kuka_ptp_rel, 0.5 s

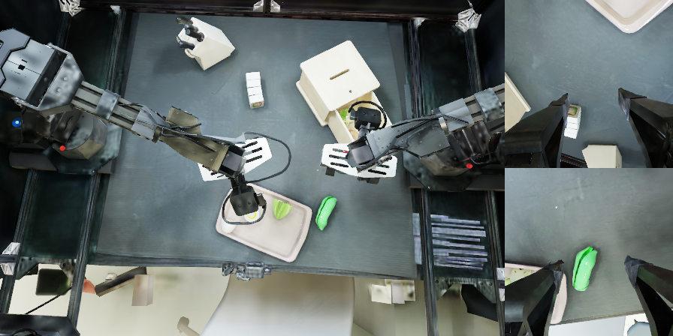R joints 18 -9 34 -3 66 120, -89 -200 120, 5 -1 -100, -16 -99 0, 54. L joints -18 14 3 18 66 45, -64 32 136, 24 -19 -95, -31 91 -26, 48. Camera -293 6 912, 25 1 -97, 5 -100 0

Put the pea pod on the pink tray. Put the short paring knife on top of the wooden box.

R: PTP_REL {A1 6.66, A2 8.51, A3 -3.12, A4 1.32, A5 -5.72, A6 17.70}
R: GRIP(53.4)
L: PTP_REL {A1 4.51, A2 -8.25, A3 8.61, A4 -0.97, A5 -3.30, A6 -10.52}
L: GRIP(48.1)
